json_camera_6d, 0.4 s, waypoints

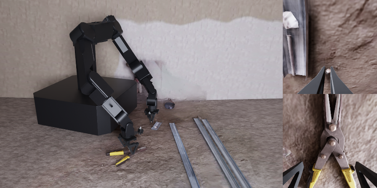R -75 327 1542, 6 92 38, 54 29 -79, 95. L 77 206 1958, -1 94 33, -97 -8 22, 10. Camera 878, 0 -94 -34
{"right": {"position": [-0.075, 0.327, 1.542], "rotation": [0.838, -0.256, 0.482, 0.542, 0.290, -0.789], "gripper": 0.095}, "left": {"position": [0.077, 0.206, 1.958], "rotation": [-0.239, 0.320, -0.917, -0.971, -0.084, 0.224], "gripper": 0.010}}

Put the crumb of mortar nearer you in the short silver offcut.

{"right": {"position": [-0.075, 0.327, 1.542], "rotation": [0.838, -0.255, 0.481, 0.541, 0.289, -0.790], "gripper": 0.097}, "left": {"position": [0.080, 0.184, 1.943], "rotation": [-0.251, 0.289, -0.924, -0.968, -0.088, 0.236], "gripper": 0.000}}
